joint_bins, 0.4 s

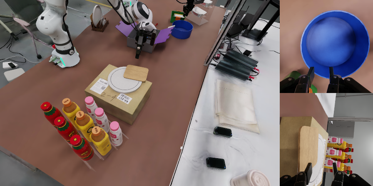R joints 21 24 17 -114 -69 84 49, 536 -442 229, 28 -92 -27, 15 -24 96, 45. L joints -4 28 -10 -97 -1 121 16, 638 380 158, -7 -9 -99, -45 -88 11, 30. Camera 846 -1122 841, -22 55 -80, 90 44 6

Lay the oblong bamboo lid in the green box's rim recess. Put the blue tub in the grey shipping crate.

135 148 123 143 128 117 141 133 125 139 133 146 139 127 133 91
